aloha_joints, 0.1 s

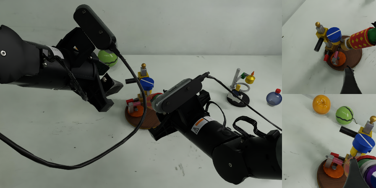R joints 37 105 -46 14 -39 -26, 405 -28 157, 85 46 -26, 52 -80 29, 32. L joints -26 82 -66 -21 28 49, 367 80 250, 61 -49 -62, -76 -57 -30, 42. Camera 18 28 527, 74 -2 -67, -1 -100 1
[-0.445, 1.423, -1.157, -0.361, 0.496, 0.857, 0.42, 0.650, 1.826, -0.809, 0.238, -0.681, -0.449, 0.32]

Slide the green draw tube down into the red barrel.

[-0.445, 1.423, -1.157, -0.361, 0.496, 0.857, 0.42, 0.646, 1.845, -0.810, 0.219, -0.705, -0.437, 0.00]
